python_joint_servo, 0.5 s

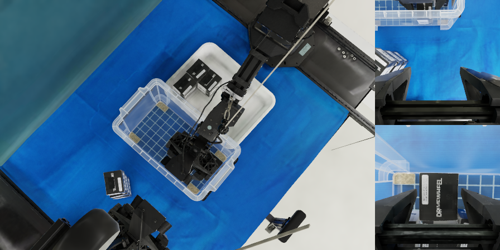R joints 6 23 9 -2 29 6, -49 57 49, -1 48 -88, 100 3 0, 61. L joints -29 -35 30 15 70 -32, -86 213 269, 0 -49 -87, -100 -1 0, 69. Camera -134 134 1230, 13 -15 -98, -75 -66 0
right.servo_j([0.109, 0.407, 0.155, -0.037, 0.503, 0.103])
right.gripper.move(0.061)
left.servo_j([-0.514, -0.618, 0.529, 0.261, 1.214, -0.565])
left.gripper.move(0.069)

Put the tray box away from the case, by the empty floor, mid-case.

right.servo_j([0.098, 0.223, 0.081, -0.019, 0.762, 0.077])
right.gripper.move(0.062)
left.gripper.move(0.070)
